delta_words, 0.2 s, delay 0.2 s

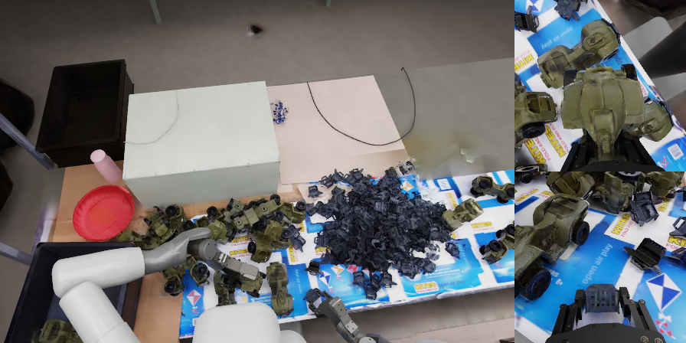R 200 1317 200, -57 41 72, 78 0 62, 43. L -74 1164 239, 40 90 -16, -36 0 -93, 26. Camera 1352, -1 87 49, 100 1 0

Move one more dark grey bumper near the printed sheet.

R right 8 down 14 near 12 tipnear 14 tipright 11 close 3 L right 0 close 26
